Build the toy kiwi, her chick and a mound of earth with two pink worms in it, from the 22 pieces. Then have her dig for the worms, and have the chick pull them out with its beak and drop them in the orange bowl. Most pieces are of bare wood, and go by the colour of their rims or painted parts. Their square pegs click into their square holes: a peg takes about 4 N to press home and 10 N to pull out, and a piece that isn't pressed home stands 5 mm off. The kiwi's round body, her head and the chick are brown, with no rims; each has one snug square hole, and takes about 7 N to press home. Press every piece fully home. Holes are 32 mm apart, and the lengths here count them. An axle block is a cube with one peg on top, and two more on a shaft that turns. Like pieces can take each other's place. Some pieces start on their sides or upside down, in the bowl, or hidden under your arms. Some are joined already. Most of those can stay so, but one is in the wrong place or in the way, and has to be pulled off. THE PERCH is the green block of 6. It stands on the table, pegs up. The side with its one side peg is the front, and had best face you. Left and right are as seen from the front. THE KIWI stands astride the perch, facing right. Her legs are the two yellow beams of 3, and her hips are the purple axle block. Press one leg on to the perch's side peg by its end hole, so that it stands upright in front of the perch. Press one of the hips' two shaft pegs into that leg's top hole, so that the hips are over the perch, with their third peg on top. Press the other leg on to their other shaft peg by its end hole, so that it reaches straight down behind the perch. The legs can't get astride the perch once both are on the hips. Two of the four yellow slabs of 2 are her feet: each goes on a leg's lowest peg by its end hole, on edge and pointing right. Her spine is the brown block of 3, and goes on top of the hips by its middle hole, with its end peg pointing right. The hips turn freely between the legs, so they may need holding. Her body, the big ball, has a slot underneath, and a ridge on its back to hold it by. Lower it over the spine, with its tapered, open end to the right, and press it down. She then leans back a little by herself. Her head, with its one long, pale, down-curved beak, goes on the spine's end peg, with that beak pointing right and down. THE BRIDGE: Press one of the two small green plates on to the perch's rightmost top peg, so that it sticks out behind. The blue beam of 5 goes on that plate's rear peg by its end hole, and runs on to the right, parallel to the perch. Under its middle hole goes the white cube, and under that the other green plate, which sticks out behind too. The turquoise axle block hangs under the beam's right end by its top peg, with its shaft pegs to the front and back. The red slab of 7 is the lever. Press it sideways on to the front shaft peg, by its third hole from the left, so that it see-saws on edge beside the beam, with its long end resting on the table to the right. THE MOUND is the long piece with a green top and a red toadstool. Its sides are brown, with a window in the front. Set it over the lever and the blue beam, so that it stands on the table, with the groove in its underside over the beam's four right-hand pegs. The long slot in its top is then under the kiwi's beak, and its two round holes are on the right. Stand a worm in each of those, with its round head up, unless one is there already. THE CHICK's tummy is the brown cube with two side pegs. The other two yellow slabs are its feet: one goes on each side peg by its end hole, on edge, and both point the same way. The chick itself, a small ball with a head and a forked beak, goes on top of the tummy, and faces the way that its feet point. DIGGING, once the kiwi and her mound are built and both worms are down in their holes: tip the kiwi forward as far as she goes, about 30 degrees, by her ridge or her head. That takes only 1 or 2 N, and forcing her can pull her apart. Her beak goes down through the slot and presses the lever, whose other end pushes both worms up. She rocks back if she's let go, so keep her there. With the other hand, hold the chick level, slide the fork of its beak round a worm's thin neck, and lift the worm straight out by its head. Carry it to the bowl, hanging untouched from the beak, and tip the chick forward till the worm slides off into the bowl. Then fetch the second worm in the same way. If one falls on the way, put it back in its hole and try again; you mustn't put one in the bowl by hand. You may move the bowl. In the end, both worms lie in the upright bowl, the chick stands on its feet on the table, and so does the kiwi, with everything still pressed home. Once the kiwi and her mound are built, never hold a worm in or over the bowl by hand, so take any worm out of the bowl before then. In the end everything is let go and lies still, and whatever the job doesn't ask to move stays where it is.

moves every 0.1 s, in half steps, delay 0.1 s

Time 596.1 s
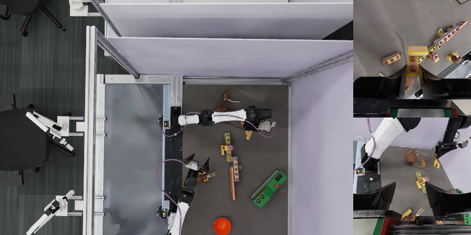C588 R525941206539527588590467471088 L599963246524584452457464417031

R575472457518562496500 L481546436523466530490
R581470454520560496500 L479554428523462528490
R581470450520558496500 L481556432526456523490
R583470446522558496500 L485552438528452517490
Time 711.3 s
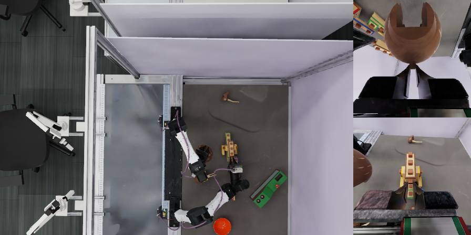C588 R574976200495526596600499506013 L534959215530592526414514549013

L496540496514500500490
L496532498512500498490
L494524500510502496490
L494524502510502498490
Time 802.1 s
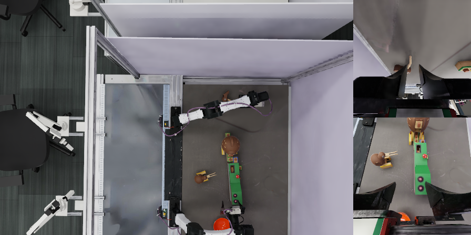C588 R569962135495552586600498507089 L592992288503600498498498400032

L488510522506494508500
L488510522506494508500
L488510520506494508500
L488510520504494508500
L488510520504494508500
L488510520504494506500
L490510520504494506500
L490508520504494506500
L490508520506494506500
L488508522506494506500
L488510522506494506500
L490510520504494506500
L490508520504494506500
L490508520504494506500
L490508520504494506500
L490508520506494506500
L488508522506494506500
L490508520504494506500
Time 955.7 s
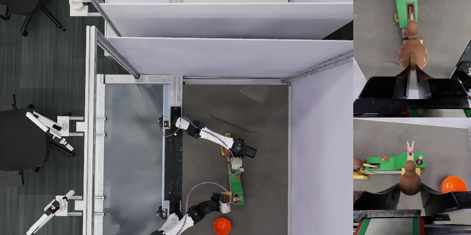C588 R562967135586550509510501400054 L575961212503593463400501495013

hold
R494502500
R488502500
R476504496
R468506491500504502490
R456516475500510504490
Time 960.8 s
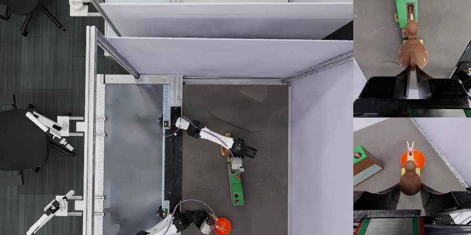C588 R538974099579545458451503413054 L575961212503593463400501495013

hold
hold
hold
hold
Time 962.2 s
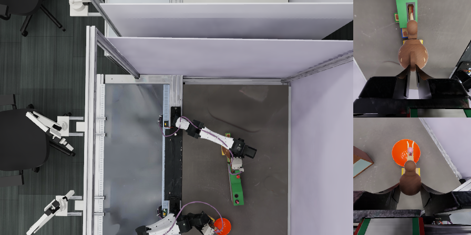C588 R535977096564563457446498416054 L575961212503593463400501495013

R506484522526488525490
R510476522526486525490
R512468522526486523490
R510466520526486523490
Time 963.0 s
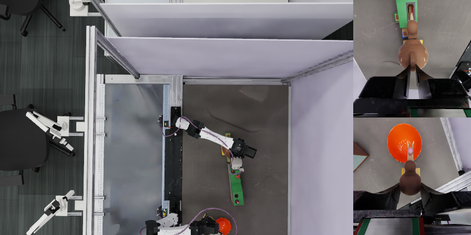C588 R536975095541586470445498416054 L575961212503593463400501495013

R502470518520486514490
R502472516516488510490
R500476516514490504490
R502480516510490502490
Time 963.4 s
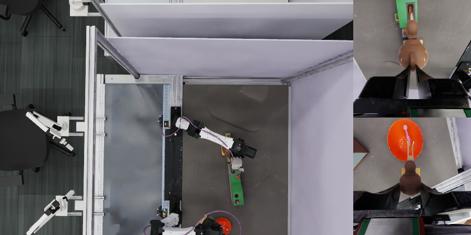C588 R537973095534591476446498416054 L575961212503593463400501495013

R504482516510490498490
R506480514508492498490
R508480514508492496490
R508480514508492496490
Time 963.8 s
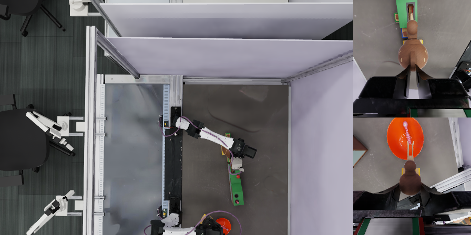C588 R536973096532592477447498415054 L575961212503593463400501495013

R508480514508492496490
R508480514508492496490
R508480514508492496490
R508480514508492494490
R508480512508492494490
R508482510506492494490
R506484510506494496490
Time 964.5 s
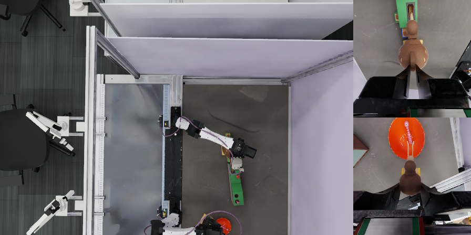C588 R536973096533592479448499415054 L575961212503593463400501495013

R506484508506494496490
R506484508506494496490
R506484508504496496490
R506486506504496496490
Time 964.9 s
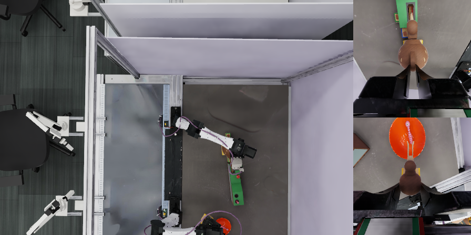C588 R536972097533592479448499414054 L575961212503593463400501495013

R506486506504496496490
R506486506504496496490
R506486506504496496490
R506486506504496496490
R506488506504496496490
R504490506504496498490
R504492506
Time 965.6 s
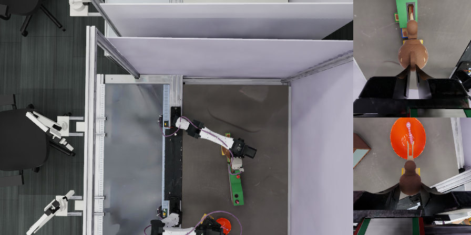C588 R536972097534592480449500414054 L575961212503593463400501495013

R504492506
R504492504
R504492504
R504484504
R504476504
R504458504
R502446504
R502442508502494496490
R500444510500492496490
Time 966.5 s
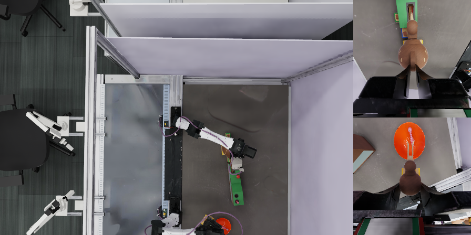C588 R538966097536591480449501414054 L575961212503593463400501495013

R504466520498484492490
R510482526494478488490
R519506538490468480490
R527520541487464470490
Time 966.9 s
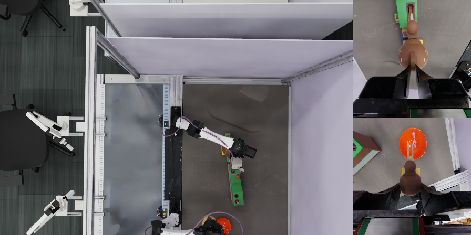C588 R539961099539590481454502411054 L575961212503593463400501495013

R533534543485464462490
R539536543485464458490
R547532547487464454490
R549526551489464450490
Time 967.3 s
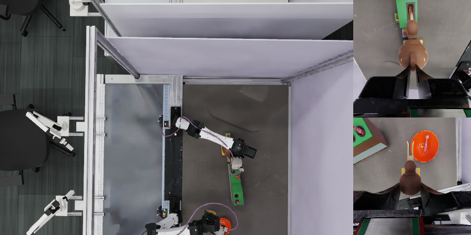C588 R539967107553584486472501404054 L575961212503593463400501495013

R547522555491466448490
R545520559493466446490
R541516559497468446490
R537510555499472448490
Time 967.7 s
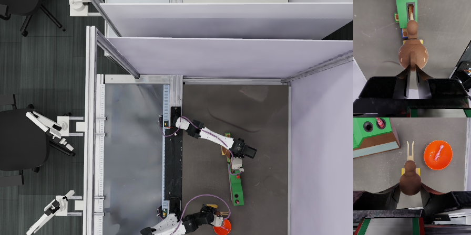C588 R542975116570571496494500400054 L575961212503593463400501495013

R535498543501480456490
R539492537503484460490
R539488533503488464490
R537494531503488468490
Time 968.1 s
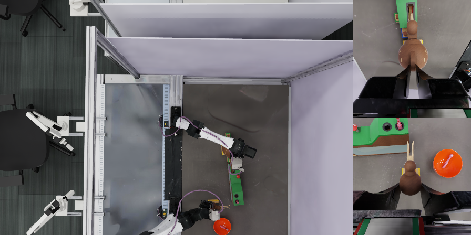C588 R544978121579562503503500400054 L575961212503593463400501495013

R535490527504490474490
R536484521506492478490
R536484517504494480490
R530490515504494484490
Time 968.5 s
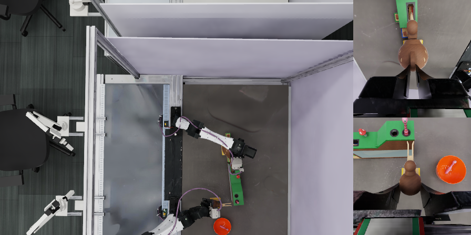C588 R547978124583556506507500400054 L575961212503593463400501495013

R528494515504494486490
R526494511504496488490
R522494510504496490490
R516494510504496492490
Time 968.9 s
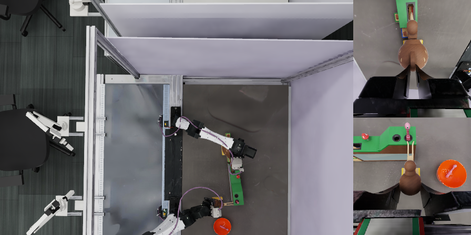C588 R549978125584554506508499400054 L575961212503593463400501495013

R512492510506496492490
R512492510506496492490
R512490510506496490490
R512490510504496490490
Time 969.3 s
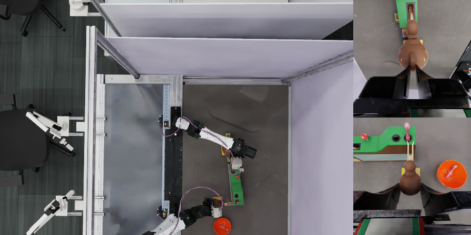C588 R550979124584554506508499400054 L575961212503593463400501495013

R510490510504496490490
R510492510504496492490
R510492510504496492490
R510492510504496492490
R510492510504496492490
R510492510504496492490
R510492510504496492490
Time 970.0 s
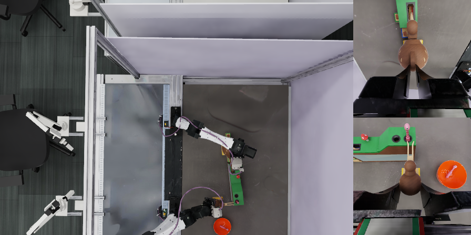C588 R550978125584553506508500400054 L575961212503593463400501495013

R508492510504496492490
R506496508504496494490
R502500504
hold
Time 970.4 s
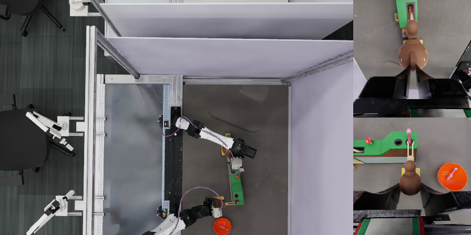C588 R551977126586551508509501400054 L575961212503593463400501495013

hold
hold
hold
hold
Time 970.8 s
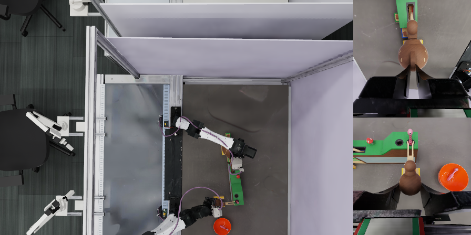C588 R551978126586551509510501401054 L575961212503593463400501495013

hold
hold
hold
hold
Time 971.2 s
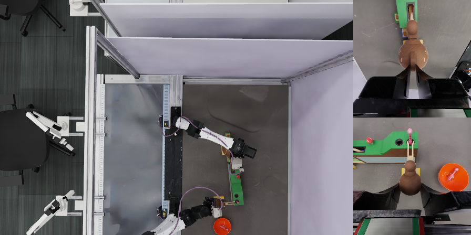C588 R551978126586550509510501401054 L575961212503593463400501495013

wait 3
R504500502
R508502504
R514502504
R520504506500498500490
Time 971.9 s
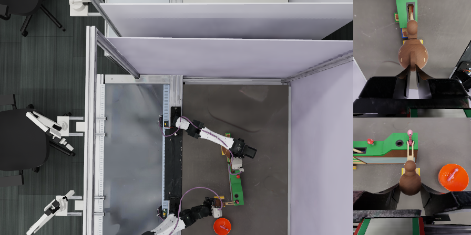C588 R552977126586550509510501401054 L575961212503593463400501495013

R522502506
R518496508
R516492508
R516490508
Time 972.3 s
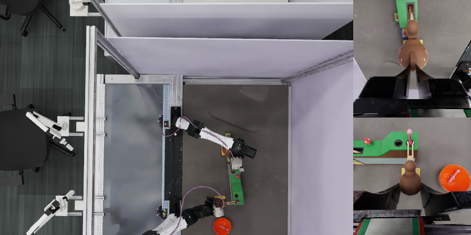C588 R554979126586551509510501401054 L575961212503593463400501495013

R514490506
R512490506
R510488506
R510488506
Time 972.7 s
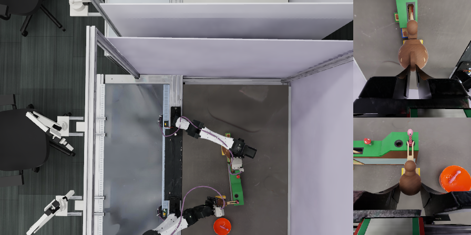C588 R554979126586551510511501401054 L575961212503593463400501495013

R510488506
R508488504
R508488504
R508488504
R508488504
R508488504
R508488504
R508488504
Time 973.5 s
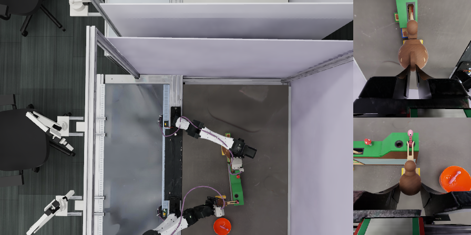C588 R555980126586551510511501401054 L575961212503593463400501495013

R508486504
R508484504
R506486504
R504490502
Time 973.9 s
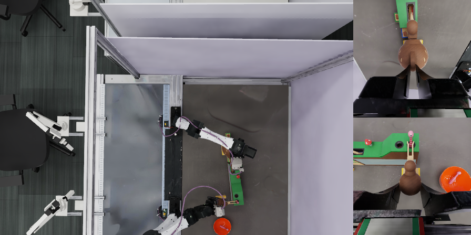C588 R555979127586551510511501401054 L575961212503593463400501495013

R504492502
R504492502
R504492502
R504492502
R504492502
R504492502
R502492502
R502496502
hold
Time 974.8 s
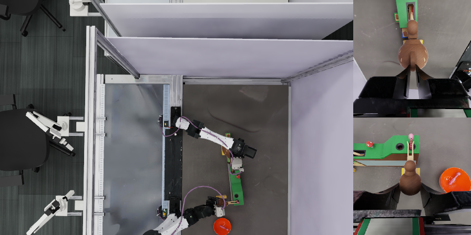C588 R556978127586550510511501401054 L575961212503593463400501495013

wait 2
R502498500
R506498500
R512498500
R518498500
R520496500
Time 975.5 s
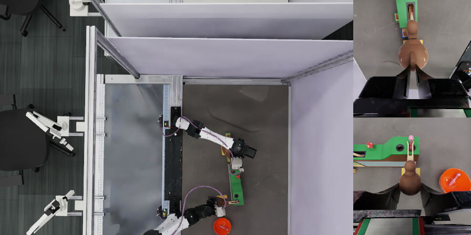C588 R557978127586550510510501401054 L575961212503593463400501495013

R516496502
R514494502
R516496504
R518498502
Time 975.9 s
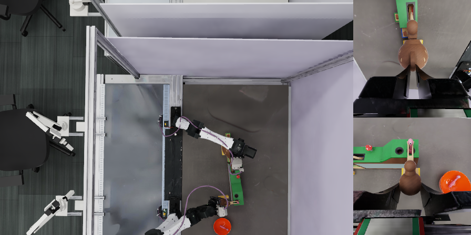C588 R559978127586550510510501401054 L575961212503593463400501495013

R516498502
R516498502
R516496504
R512496502
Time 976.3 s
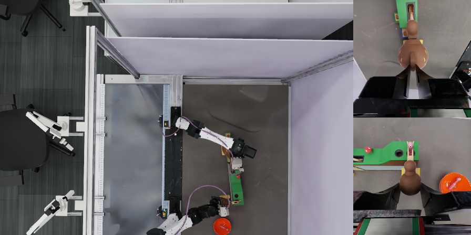C588 R562978127586550510510501401054 L575961212503593463400501495013

R508496502
R502496500
hold
hold
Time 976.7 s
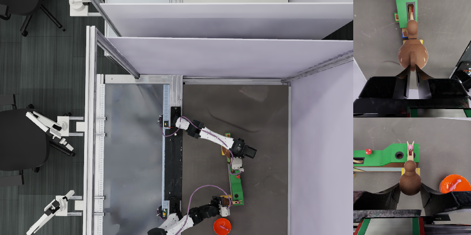C588 R563978127586550510511501401054 L575961212503593463400501495013

hold
R500496500
R500492498
R500482498498500500490
R498474498
R496468496
R490468494
R486468494498500506490
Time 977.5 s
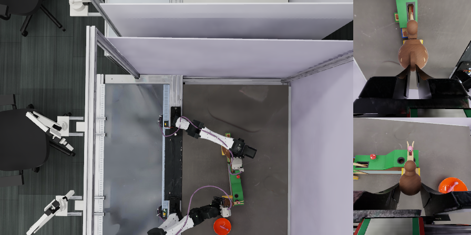C588 R564973128587548510511502401054 L575961212503593463400501495013

R486466494
R486472494498500506490
R486480494498502506490
R486494494498502506490
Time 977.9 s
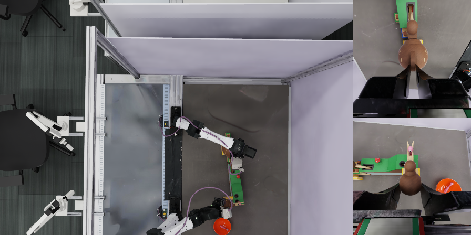C588 R565967128587548510511502401054 L575961212503593463400501495013

R484502494498502506490
R484506494498502506490
R486506494
R488504494
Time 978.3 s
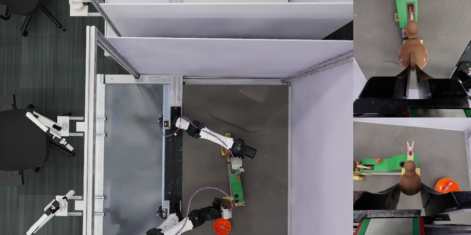C588 R564966128587549510511501401054 L575961212503593463400501495013

R488502494
R488502496
R488502496
R490502496
R490502496
R490502496
R490502496
R490502496
R490502494
R494500494
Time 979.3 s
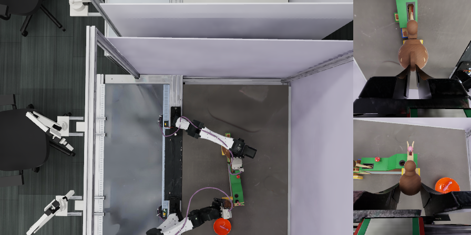C588 R563966127586550510511501401054 L575961212503593463400501495013

R496500496
hold
hold
hold
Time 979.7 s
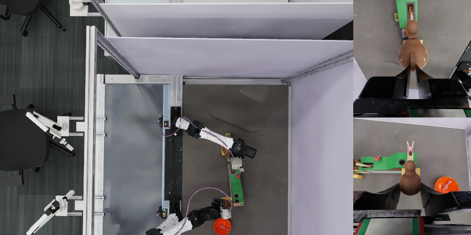C588 R563966127586550510511501401054 L575961212503593463400501495013

hold
hold
hold
hold
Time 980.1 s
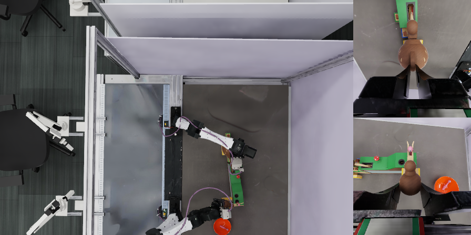C588 R563966127586551509510500401054 L575961212503593463400501495013

hold
hold
hold
R496502496500502500490
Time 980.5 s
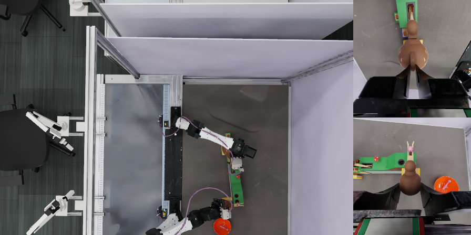C588 R563966126586550509510501400054 L575961212503593463400501495013

R492504492500504500490
R482506480500512500490
R471512471498518500490
R455524457498526502490
R443540447498532504490
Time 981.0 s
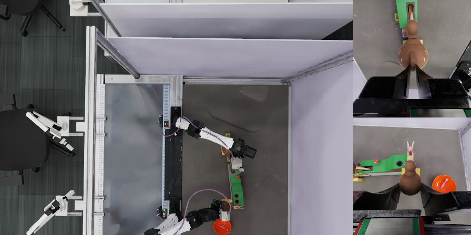C588 R562963124588547504504502400054 L575961212503593463400501495013

R429560435496538508490
R423568425496544510490
R437564439494536512490
R437564437494538512490
